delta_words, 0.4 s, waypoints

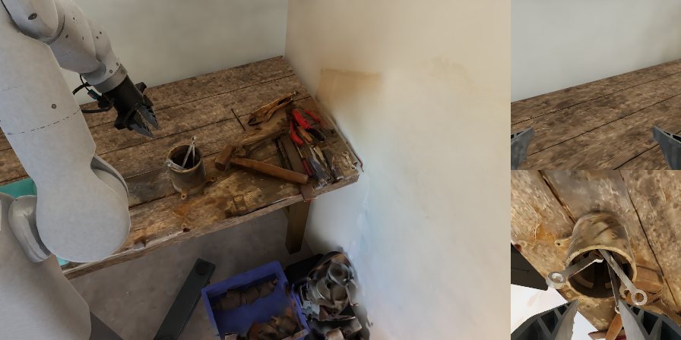R -251 645 624, 40 91 -6, 13 1 99, 27. L -991 624 267, 14 26 96, 99 1 -14, 83. Camera 846, 0 79 61, 100 0 0

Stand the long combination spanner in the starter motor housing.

R left 1 up 15 tipaway 1 cw 1 tipleft 5 open 1
